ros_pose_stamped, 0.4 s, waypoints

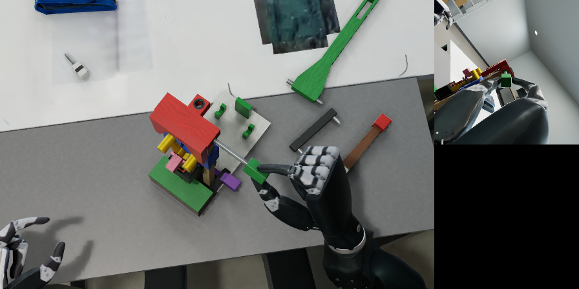R 345 -44 289, 50 86 15, 31 -33 89, 15, tips 19 95 171, 20 131 188, 2 93 123, -16 98 125, -34 101 121. L 318 249 157, 46 -88 -8, 77 35 53, 35, tips 11 89 170, 14 144 182, 20 94 118, 37 92 111, 53 94 119. Camera 182 26 1018, 27 -3 -96, -11 -99 0
right_pose: {position: {x: 0.3454, y: -0.0440, z: 0.2892}, orientation: {x: 0.305, y: 0.578, z: 0.757, w: 0.030}}
right_gripper: {position: 0.0150}
right_thumb: {thumb_x: 0.0194, thumb_y: 0.0952, thumb_z: 0.1715}
right_index: {index_x: 0.0204, index_y: 0.1311, index_z: 0.1879}
right_middle: {middle_x: 0.0017, middle_y: 0.0929, middle_z: 0.1229}
right_ring: {ring_x: -0.0162, ring_y: 0.0984, ring_z: 0.1247}
right_little: {little_x: -0.0342, little_y: 0.1008, little_z: 0.1209}
left_pose: {position: {x: 0.3181, y: 0.2487, z: 0.1575}, orientation: {x: 0.539, y: 0.498, z: -0.178, w: 0.655}}
left_gripper: {position: 0.0350}
left_thumb: {thumb_x: 0.0112, thumb_y: 0.0889, thumb_z: 0.1699}
left_index: {index_x: 0.0138, index_y: 0.1437, index_z: 0.1817}
left_middle: {middle_x: 0.0200, middle_y: 0.0938, middle_z: 0.1178}
left_ring: {ring_x: 0.0370, ring_y: 0.0920, ring_z: 0.1106}
left_little: {little_x: 0.0531, little_y: 0.0939, little_z: 0.1186}

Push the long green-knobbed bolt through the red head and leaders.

right_pose: {position: {x: 0.3544, y: -0.0349, z: 0.2892}, orientation: {x: 0.306, y: 0.577, z: 0.756, w: 0.032}}
right_gripper: {position: 0.0000}
right_index: {index_x: 0.0204, index_y: 0.1308, index_z: 0.1878}
right_ring: {ring_x: -0.0162, ring_y: 0.0984, ring_z: 0.1245}
left_pose: {position: {x: 0.3178, y: 0.2483, z: 0.1569}, orientation: {x: 0.539, y: 0.496, z: -0.177, w: 0.657}}
left_gripper: {position: 0.0395}
left_thumb: {thumb_x: 0.0110, thumb_y: 0.0900, thumb_z: 0.1696}
left_index: {index_x: 0.0138, index_y: 0.1421, index_z: 0.1814}
